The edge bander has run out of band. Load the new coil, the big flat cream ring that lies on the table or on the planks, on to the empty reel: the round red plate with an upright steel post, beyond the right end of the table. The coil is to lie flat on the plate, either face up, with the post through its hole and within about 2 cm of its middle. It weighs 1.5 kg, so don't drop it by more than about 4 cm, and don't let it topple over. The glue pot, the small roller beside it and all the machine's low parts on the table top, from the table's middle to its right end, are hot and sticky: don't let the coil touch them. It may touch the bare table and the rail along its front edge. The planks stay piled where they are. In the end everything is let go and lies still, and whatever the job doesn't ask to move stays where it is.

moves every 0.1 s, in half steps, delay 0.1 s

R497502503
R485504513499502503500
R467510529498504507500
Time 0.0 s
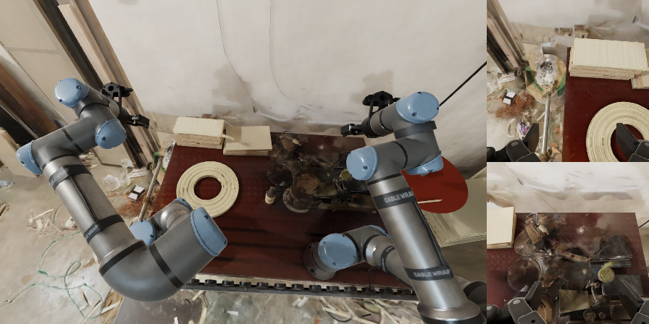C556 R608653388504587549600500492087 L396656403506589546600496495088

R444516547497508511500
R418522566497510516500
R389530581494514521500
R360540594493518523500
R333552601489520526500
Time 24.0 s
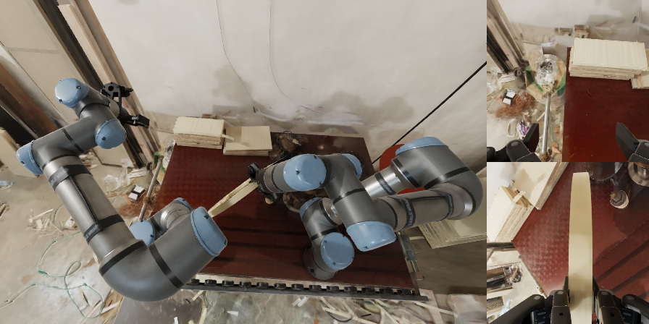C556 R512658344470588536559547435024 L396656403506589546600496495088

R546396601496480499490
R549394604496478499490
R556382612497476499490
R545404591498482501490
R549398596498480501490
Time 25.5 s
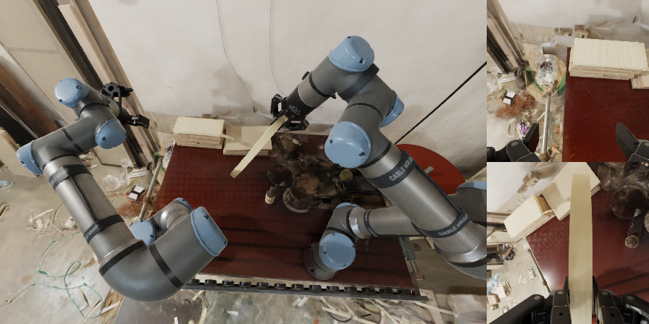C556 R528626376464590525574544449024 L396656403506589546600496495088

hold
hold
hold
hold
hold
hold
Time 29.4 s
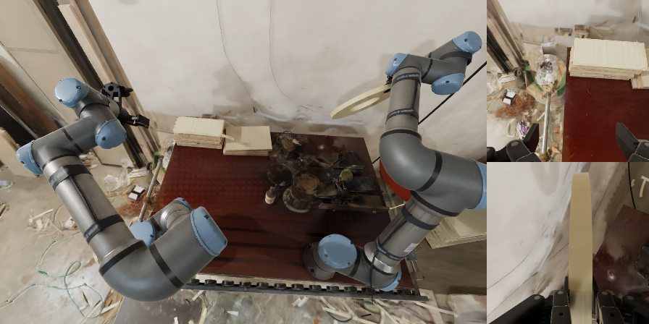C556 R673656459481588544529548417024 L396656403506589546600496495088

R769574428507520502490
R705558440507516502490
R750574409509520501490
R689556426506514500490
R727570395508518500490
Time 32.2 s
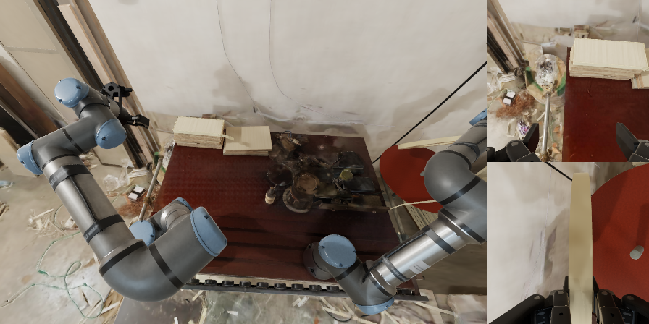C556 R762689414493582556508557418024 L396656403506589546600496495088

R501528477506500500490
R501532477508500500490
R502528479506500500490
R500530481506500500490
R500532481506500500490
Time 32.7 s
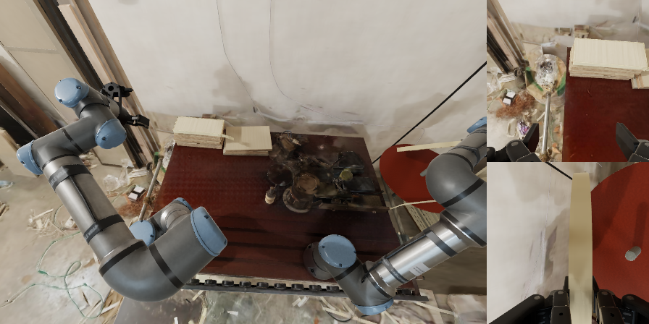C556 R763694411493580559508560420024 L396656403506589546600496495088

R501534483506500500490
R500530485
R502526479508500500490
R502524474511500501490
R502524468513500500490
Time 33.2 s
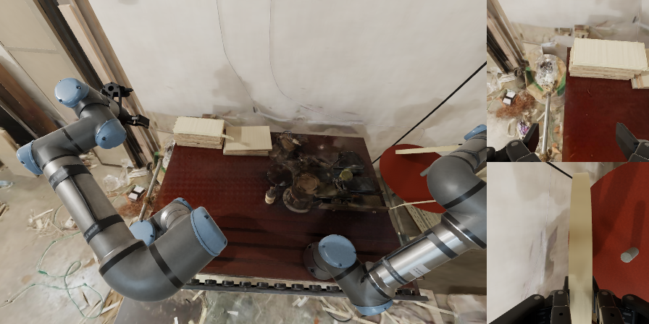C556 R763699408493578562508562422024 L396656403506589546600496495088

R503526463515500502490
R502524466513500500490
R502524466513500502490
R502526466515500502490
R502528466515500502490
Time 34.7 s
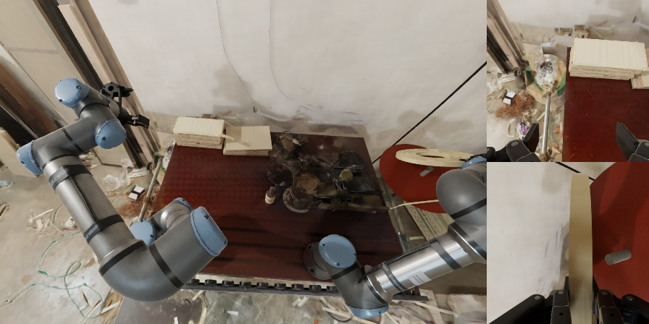C556 R764710394491562578506579439024 L396656403506589546600496495088

R502540468515500502490
R502536472513500502490
R502538474513500502490
R502540474513500502490
R502542472515502502490
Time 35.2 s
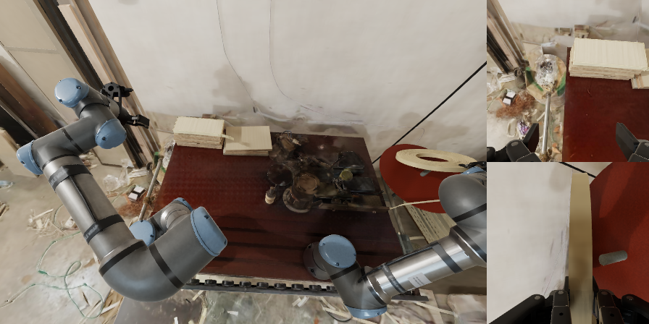C556 R765715390491555583506583445024 L396656403506589546600496495088

R502544472515502502490
R500540475513500502490
R499540477513500502490
R499542477513500502490
R499546477514500504490
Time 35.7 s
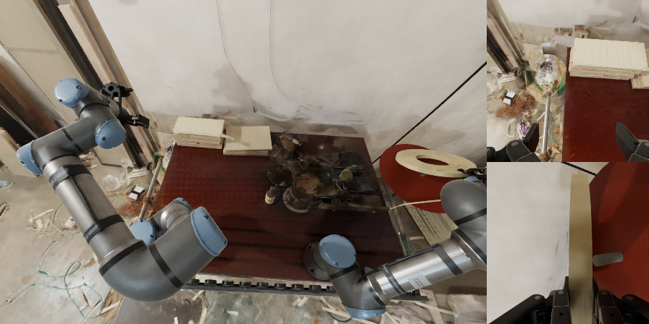C556 R765720386491549587505587452024 L396656403506589546600496495088

R500548475516500503490
R500544479513500502490
R500544479507500502514
R500546479501500502511
R500542481498500501511
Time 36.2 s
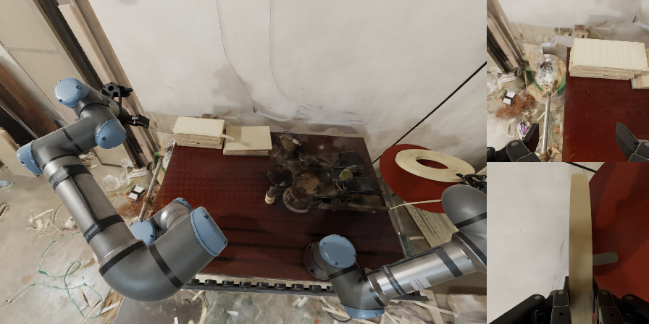C556 R766725383490543590505590458024 L396656403506589546600496495088

R500544481494500502520
R500548481492500500518
R500550479492502500508
R498546482492502500509
R499548484492502500512
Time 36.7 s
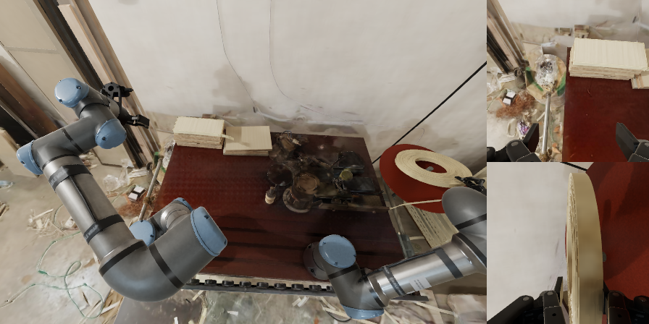C556 R766731380490545589505589455044 L396656403506589546600496495088

R499548484492500500510
R500550485492500500510
R500550485492500500510
R500548487492500500512
R499546490492500500509
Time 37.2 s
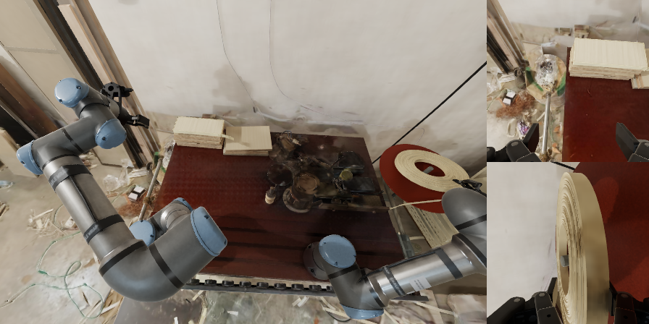C556 R766737378491548587505588452054 L396656403506589546600496495088

R499544490494500500509
R498542492494500500509
R498538492
R498534494494500502500
R498530494
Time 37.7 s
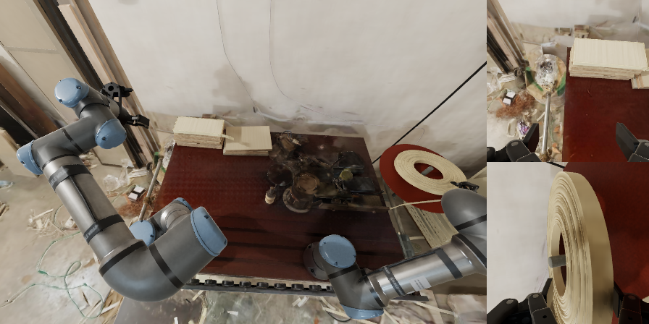C556 R766742377491550586506586450064 L396656403506589546600496495088

R499528496
R499526496496500501500
R499524496
R499522496
R499522496496500499500
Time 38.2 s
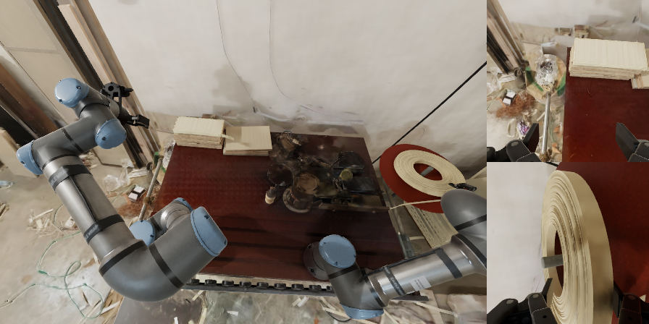C556 R766745377490552585505586449064 L396656403506589546600496495088

R499520496
R499518496
R499518498
R497518499
R497518499
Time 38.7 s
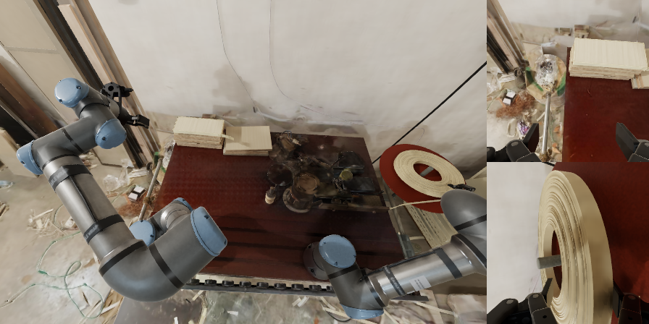C556 R766747377491552585506585448064 L396656403506589546600496495088

R497516499
R497516499496502501500
R497516499
R497516499
R497516497
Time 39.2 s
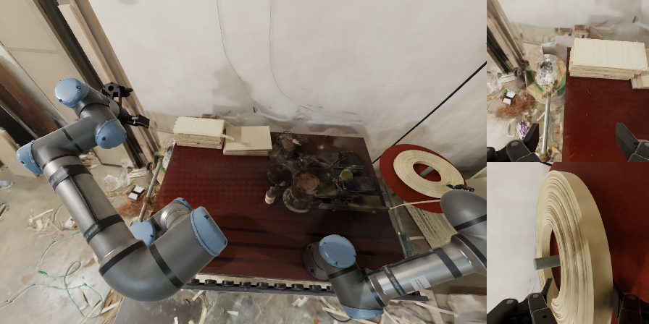C556 R766748376491553584505585447064 L396656403506589546600496495088

R497516497
R497516497
R497516499
R497514499
R497512499
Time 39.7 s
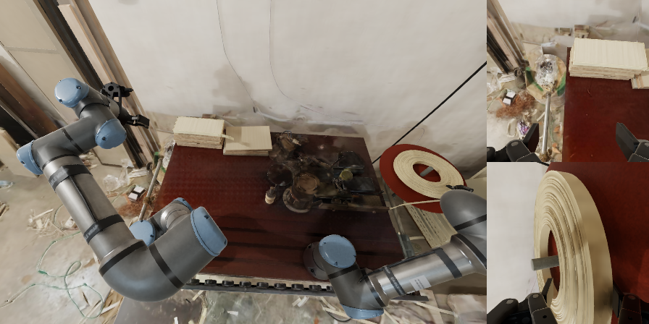C556 R766749376491553584505585447064 L396656403506589546600496495088

R497510499
R497508499
R497508499
R497506499
hold
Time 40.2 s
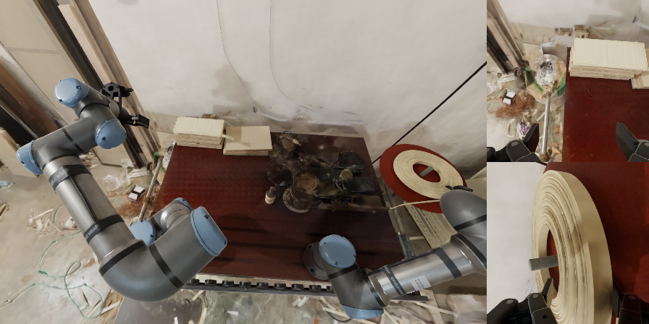C556 R766750376491554584505584446064 L396656403506589546600496495088

hold
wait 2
R503498489499498498500
R504498478
R505498469
R506494460
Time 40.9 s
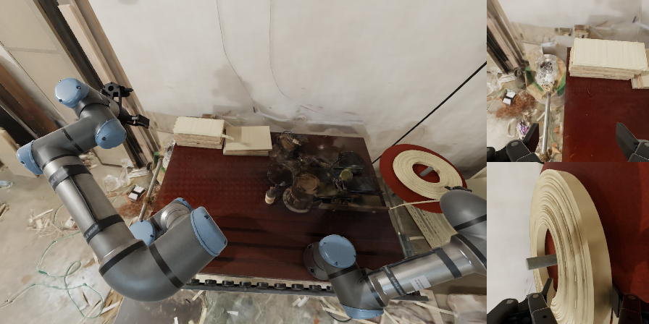C556 R766752375491554583505584446064 L396656403506589546600496495088

R507492456
R508490458
R507454448496500499517
R508414439493500498517
R506378439489500497521
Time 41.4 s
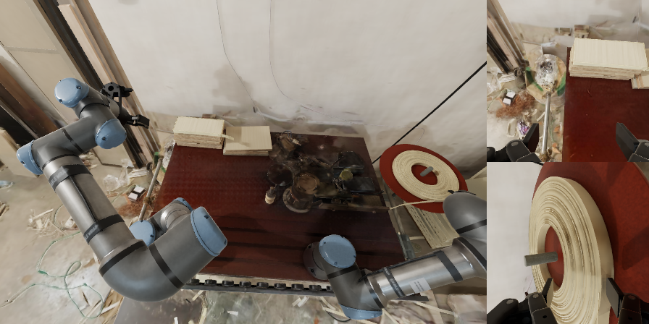C556 R767750369491555583506584446064 L396656403506589546600496495088

R507350443485500498521
R505334450482500497512
R504324459480500498506
R503362470485500498500
R502360474485500498500
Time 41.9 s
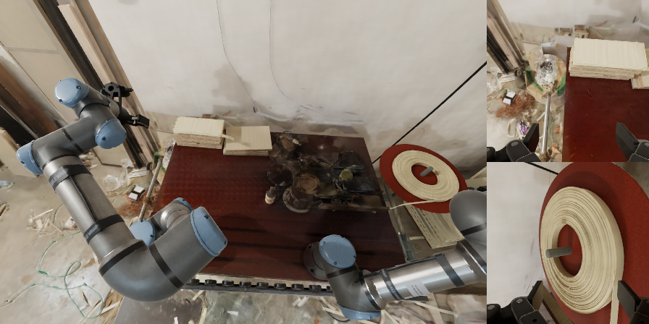C556 R768726361491562578507579439086 L396656403506589546600496495088

R501356477484500497500
R501386483487500498500
R500416487491500497500
R500450494493500498500
R501472496
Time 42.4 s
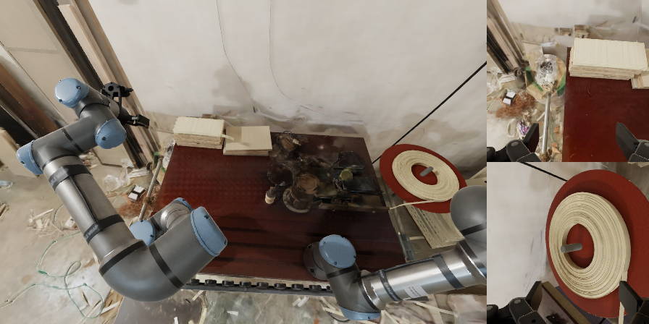C556 R768710358492567574507574434087 L396656403506589546600496495088

R501486497
R499490498
R499494498
hold
hold
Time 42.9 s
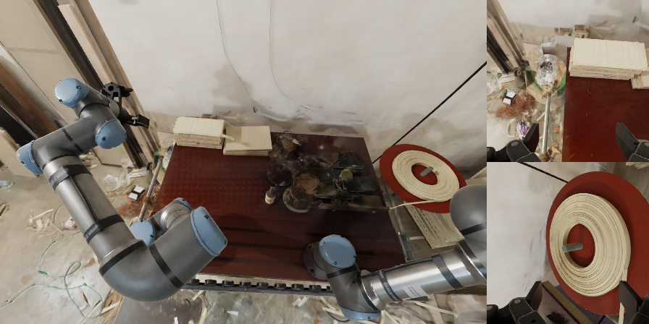C556 R768708358492568573508574433087 L396656403506589546600496495088

hold
hold
hold
hold
hold
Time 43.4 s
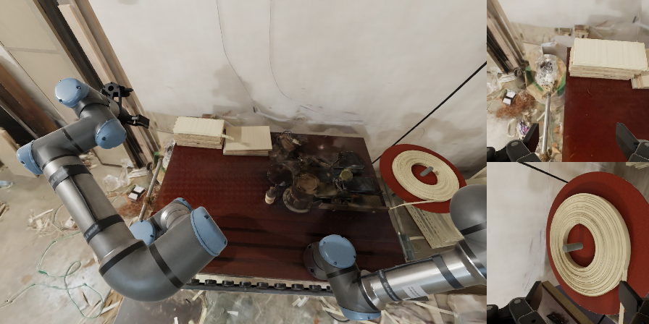C556 R768708358492568573508574433087 L396656403506589546600496495088

hold
hold
hold
hold
hold
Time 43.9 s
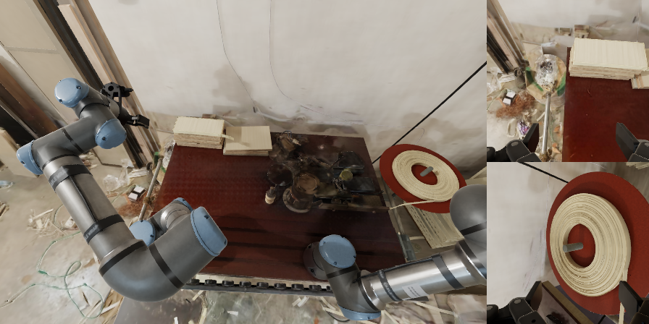C556 R768708358492568573508574433087 L396656403506589546600496495088

hold
hold
hold
hold
hold
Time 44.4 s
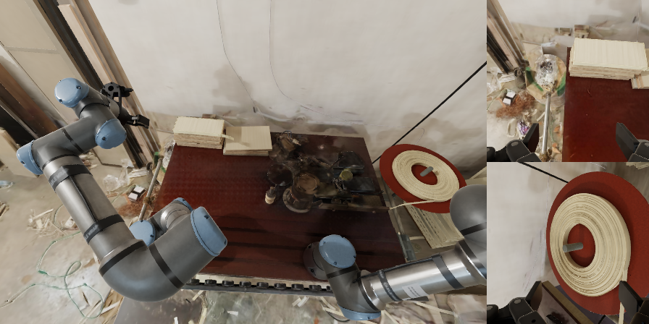C556 R768708358492568573508574433087 L396656403506589546600496495088

done
